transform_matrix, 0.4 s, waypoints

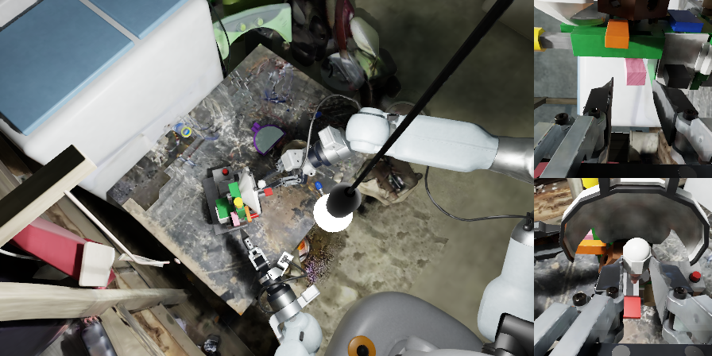R 635 -209 264, 55 64 -53, 77 -64 1, 19. L 621 -81 192, 90 -44 -1, -1 -1 -100, 31. Camera 483 17 1099, 17 -28 -94, -85 -53 0
right matrix: 0.333 0.768 0.546 0.635 0.418 -0.640 0.644 -0.209 0.845 0.014 -0.535 0.264; gripper: 0.019
left matrix: -0.437 -0.012 0.899 0.621 -0.899 -0.011 -0.437 -0.081 0.015 -1.000 -0.006 0.192; gripper: 0.031

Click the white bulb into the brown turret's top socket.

right matrix: 0.323 0.763 0.560 0.649 0.389 -0.646 0.657 -0.190 0.863 0.006 -0.505 0.266; gripper: 0.000
left matrix: -0.436 -0.012 0.900 0.621 -0.900 -0.012 -0.437 -0.081 0.016 -1.000 -0.006 0.193
